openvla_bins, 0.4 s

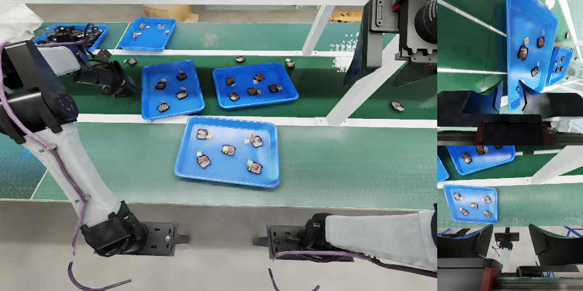R 288 -126 311, 2 2 100, 100 5 -2, 87. L -331 -220 667, 40 -17 90, 78 -46 -43, 37. Camera 525, -1 -49 -87

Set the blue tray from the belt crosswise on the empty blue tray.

128 128 128 128 128 128 255 134 126 142 128 128 128 108
